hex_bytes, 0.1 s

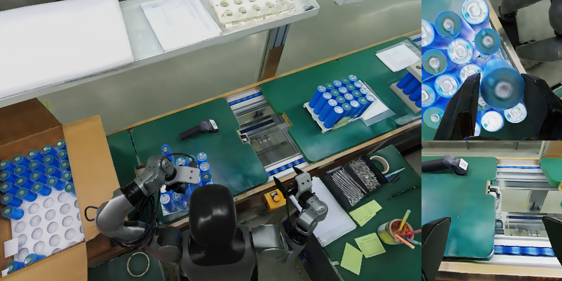R 271 903 345, -43 28 86, 90 3 44, 82. L -96 833 276, 35 94 -6, -14 -1 -99, 37. Camera 1059, -1 88 48, 100 1 0

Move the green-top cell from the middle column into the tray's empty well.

80080080080080080000083880077884581172EBC1
